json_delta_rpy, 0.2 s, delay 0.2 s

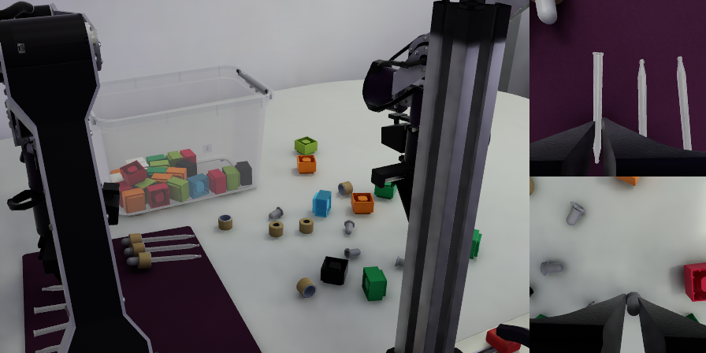R 232 -207 49, -2 3 -100, -1 -100 -3, 10. L 364 266 15, -1 1 -100, -95 32 1, 5. Camera -355 355 518, 79 -42 -46, -47 -88 0

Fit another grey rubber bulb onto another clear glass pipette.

{"right": {"position": {"x": 4.2, "y": 26.4, "z": 9.5}, "rotation": {"roll": 3.9, "pitch": -0.4, "yaw": 0.2}, "grip": 0.00}, "left": {"position": {"x": -0.9, "y": -0.6, "z": 6.7}, "rotation": {"roll": -0.8, "pitch": -0.1, "yaw": 0.2}, "grip": 0.00}}
